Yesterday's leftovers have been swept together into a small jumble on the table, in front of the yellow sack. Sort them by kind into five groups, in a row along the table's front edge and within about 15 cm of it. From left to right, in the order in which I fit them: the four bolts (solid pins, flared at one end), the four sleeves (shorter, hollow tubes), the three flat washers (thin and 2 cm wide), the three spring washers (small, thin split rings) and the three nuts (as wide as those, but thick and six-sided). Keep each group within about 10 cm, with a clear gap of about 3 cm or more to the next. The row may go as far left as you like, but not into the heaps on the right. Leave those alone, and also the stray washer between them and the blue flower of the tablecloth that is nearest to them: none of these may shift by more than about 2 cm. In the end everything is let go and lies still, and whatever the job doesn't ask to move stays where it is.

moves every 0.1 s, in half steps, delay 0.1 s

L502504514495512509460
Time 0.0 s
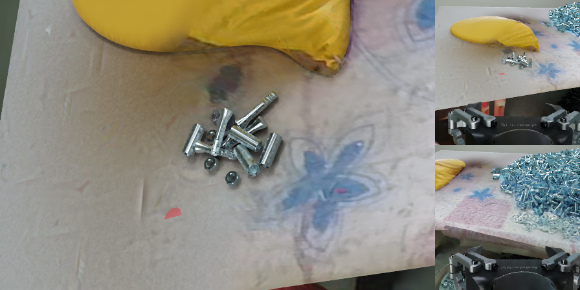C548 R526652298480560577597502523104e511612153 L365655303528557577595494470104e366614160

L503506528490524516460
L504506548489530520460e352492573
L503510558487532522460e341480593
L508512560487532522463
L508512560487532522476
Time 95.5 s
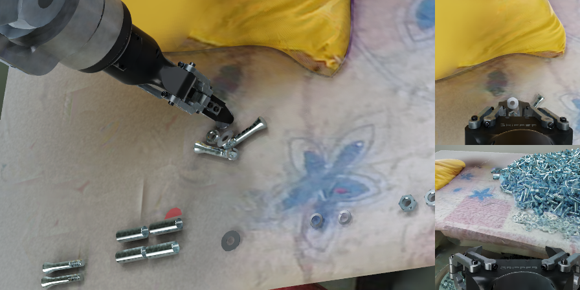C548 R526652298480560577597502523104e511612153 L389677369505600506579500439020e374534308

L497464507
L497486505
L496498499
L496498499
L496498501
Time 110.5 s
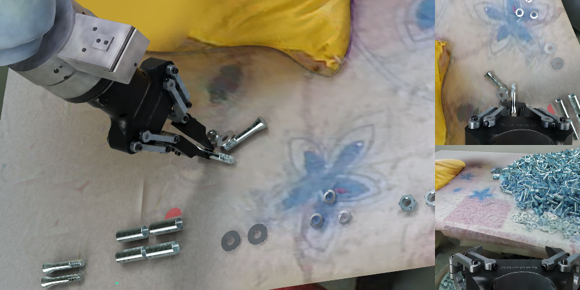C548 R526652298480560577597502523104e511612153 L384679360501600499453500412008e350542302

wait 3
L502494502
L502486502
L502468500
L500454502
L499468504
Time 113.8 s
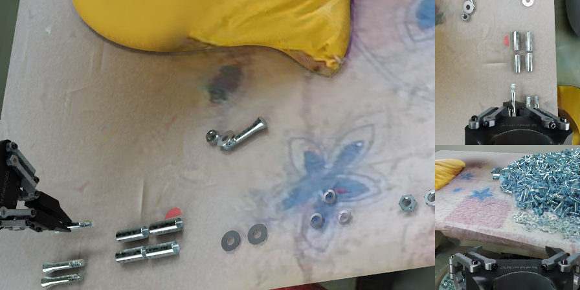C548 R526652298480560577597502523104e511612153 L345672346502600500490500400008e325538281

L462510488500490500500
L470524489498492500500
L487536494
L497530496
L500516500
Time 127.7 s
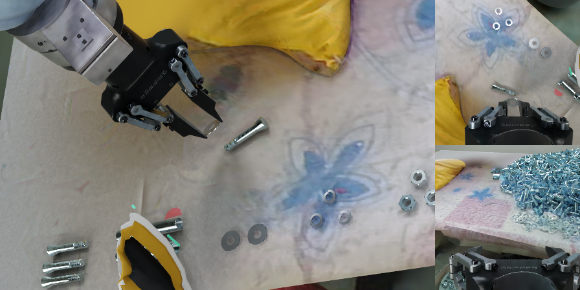C548 R526652298480560577597502523104e511612153 L389672363500600499420500439020e349543302

L504500485500488500500
L508500472500476500500
L512498460500468500500
L513496455500464500500
L514498451500464498500
L516498451500462498500
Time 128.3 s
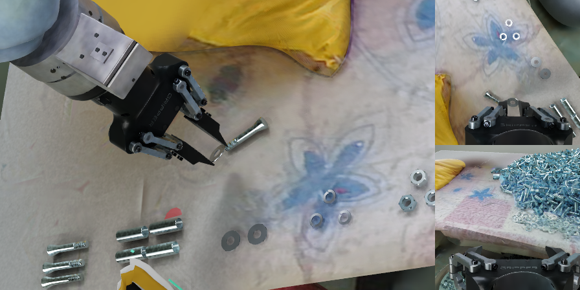C548 R526652298480560577597502523104e511612153 L391672354501600499439499420020e345542299

L514498451500462500500
L517498453500464500500
L512506464500472500500
L510512474500480498500
L506526485500490498500
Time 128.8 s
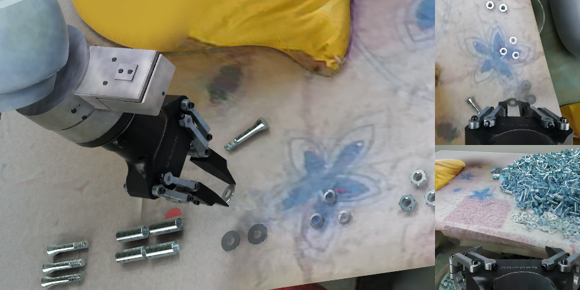C548 R526652298480560577597502523104e511612153 L394672344501600499467500405020e340542296

L501536494
L500528498
L500516500
L500506502500502502514
L500502502500502502505e513490506
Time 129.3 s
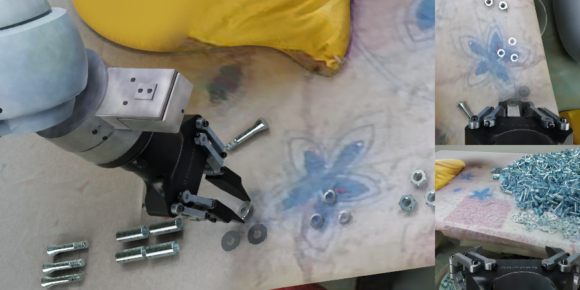C548 R526652298480560577597502523104e511612153 L394678342502600499470500405022e340545297

hold
L497496505
L498482502
L498470502
L501472516502488500488
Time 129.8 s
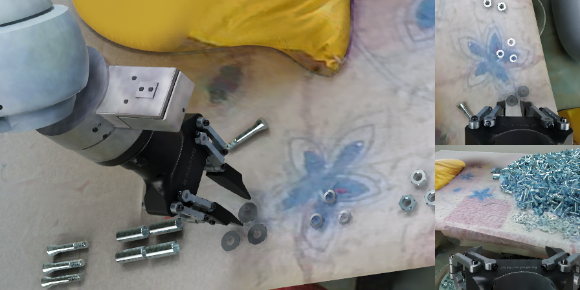C548 R526652298480560577597502523104e511612153 L394676342501600499469499405026e342544298

L502482526502478500488
L502492540500470500492e520494513
L501498546500462500500e529498518
L497500553502460502500
L498502547500464502500
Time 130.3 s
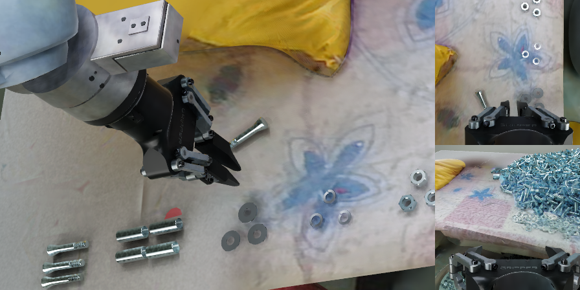C548 R526652298480560577597502523104e511612153 L395673350502600499495499400014e344542299

L503502532500478500500
L505500528502484500500e531486513
L500502526502482500500e537480514
L495498529503484504500
L492498524501484504500
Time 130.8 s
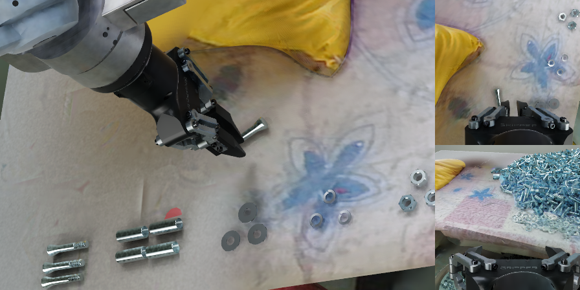C548 R526652298480560577597502523104e511612153 L396673357503600500516499401014e350542302

L499500516500488502500
L502500514500490500500e534478511
L502500514500490500500e540472512
L491496522503492504500
L493498519502490502500
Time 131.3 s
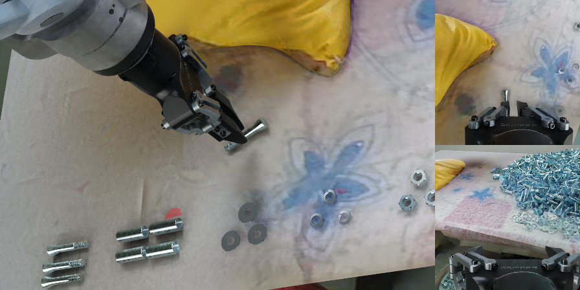C548 R526652298480560577597502523104e511612153 L396673360503600499526499404014e355540304

L498500511502494502500e521488505
Le521486505
L494498503
L497498505
L498498502
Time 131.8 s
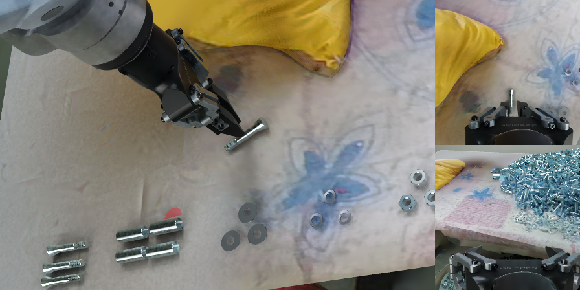C548 R526652298480560577597502523104e511612153 L396673362502600500530499405014e358539305

hold
hold
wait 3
L500512502500498500500
L501526504500496500500
L500528500e530504511
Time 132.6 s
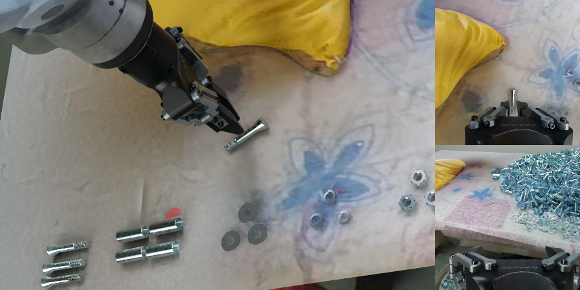C548 R526652298480560577597502523104e511612153 L396674363502600501531500405014e358539305

L500522498e536494510
L490512504
L492506503
L498504500500500500492
L500504498498500500492e515494504
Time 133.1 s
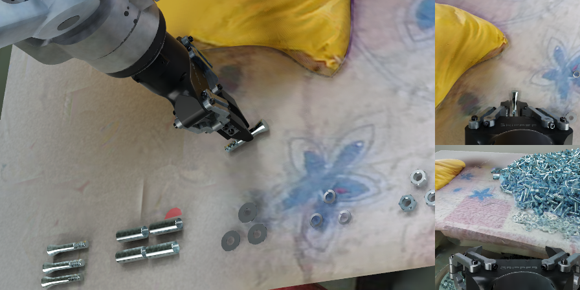C548 R526652298480560577597502523104e511612153 L396678363502600501531500405013e363539307

Le515494504
hold
hold
hold
L498496498
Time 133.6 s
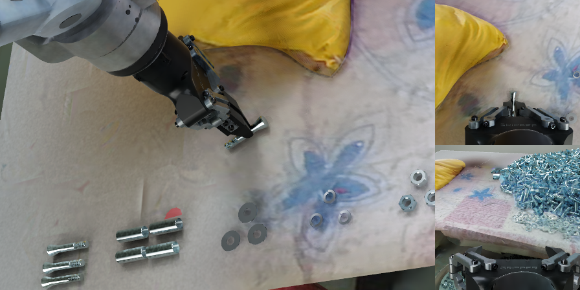C548 R526652298480560577597502523104e511612153 L396678363502600500531500405007e365538307

L500488498
L500470500
L501454504e516454489
L499466506e517464493
L497486505
hold
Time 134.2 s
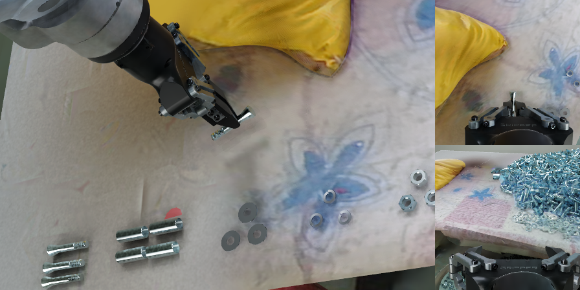C548 R526652298480560577597502523104e511612153 L396672363501600500532499405007e366533306

hold
L502496502
L502496502
hold
hold
hold
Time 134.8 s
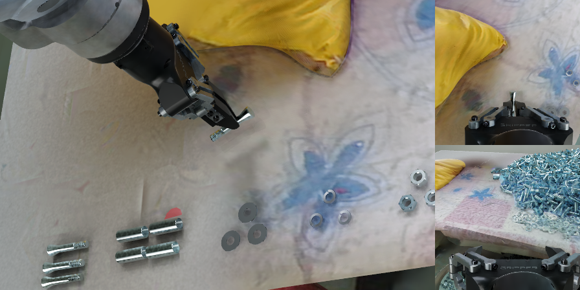C548 R526652298480560577597502523104e511612153 L396672362501600500531499405007e366533305

L470500493500506500500
L441500485500512500500
L452500490
L453500487500506500500
L445500485500512500500
L426500482500510500500e471486482
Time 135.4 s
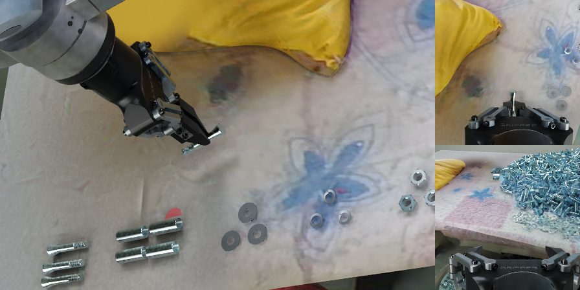C548 R526652298480560577597502523104e511612153 L385672360502600500523500403007e361531303

L430500481500510500500
L426500480500512500500
L428500481500510500500
L428500481500510500500
L428500481500512500500
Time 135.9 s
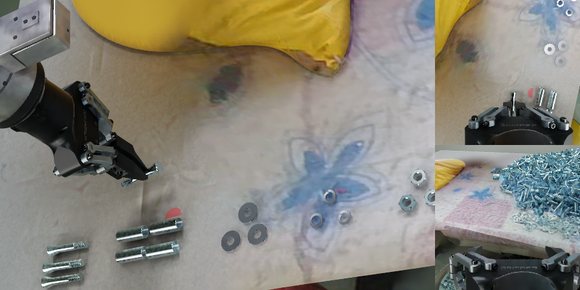C548 R526652298480560577597502523104e511612153 L368672355502600500512500401007e353528298

L430500481500510502500
L430500481500512502500
L430500483500512500500e453504473
L428500483500510500500e453508473
L443504487500508498500
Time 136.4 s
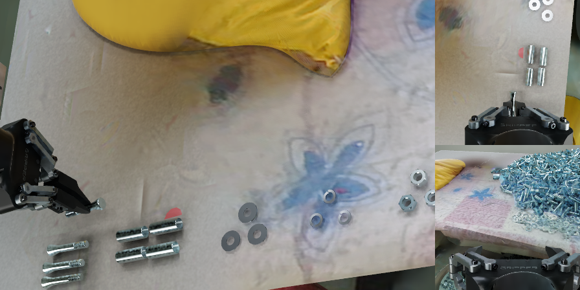C548 R526652298480560577597502523104e511612153 L350672350501600499500499400007e345527293

L452506490500508500500
L469522495
L488534498
L498528498
L500516500
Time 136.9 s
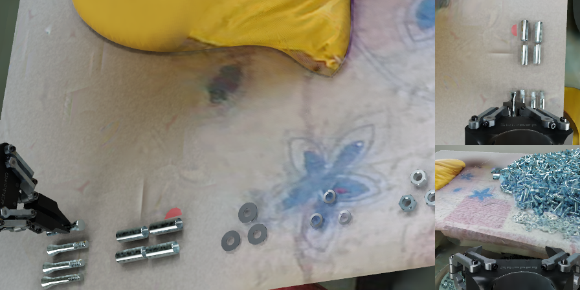C548 R526652298480560577597502523104e511612153 L342677348502600499496499400007e341530292

L501506504502500500505
L502504502500500500505
L502502500
L500500500
L500484502
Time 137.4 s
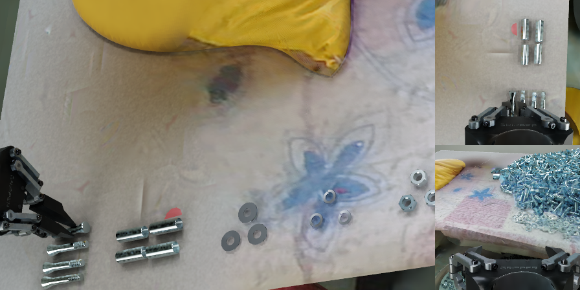C548 R526652298480560577597502523104e511612153 L342678349502600499496499400011e341531292

L500470502
L494446499502500500521e481468469
L487428494502500500521e475460458
L472418490502498500529
L457416485500500500519
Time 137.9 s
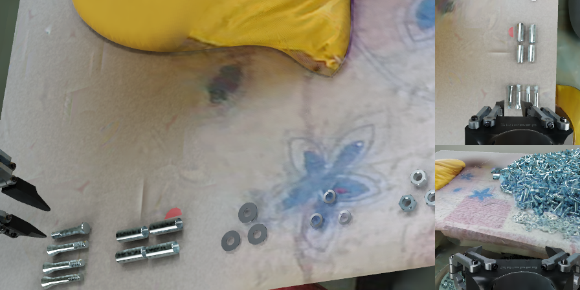C548 R526652298480560577597502523104e511612153 L340666348502600499495499400032e338525287

L459434484500500500521
L470452491502498500513
L487476494500500500507e484492476
L493492497e488502490
hold
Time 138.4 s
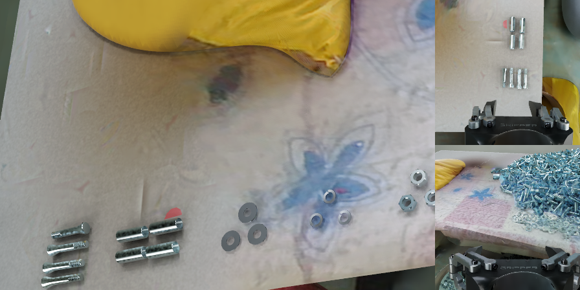C548 R526652298480560577597502523104e511612153 L333653345501600499495499400056e334518278

hold
hold
hold
hold
hold
